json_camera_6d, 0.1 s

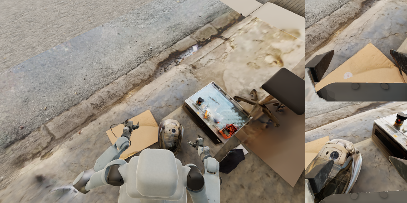R 355 309 1169, -20 -46 87, 97 -20 11, 101. L -184 179 1239, 14 -47 87, 98 18 -6, 101. Camera 1568, 0 -44 -90
{"right": {"position": [0.355, 0.309, 1.169], "rotation": [-0.124, -0.864, -0.488, 0.973, -0.202, 0.112], "gripper": 0.101}, "left": {"position": [-0.184, 0.179, 1.239], "rotation": [0.133, -0.865, -0.484, 0.982, 0.183, -0.057], "gripper": 0.101}}

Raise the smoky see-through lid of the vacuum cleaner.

{"right": {"position": [0.355, 0.311, 1.170], "rotation": [-0.145, -0.861, -0.487, 0.967, -0.228, 0.114], "gripper": 0.101}, "left": {"position": [-0.180, 0.184, 1.240], "rotation": [0.144, -0.859, -0.492, 0.975, 0.208, -0.077], "gripper": 0.096}}
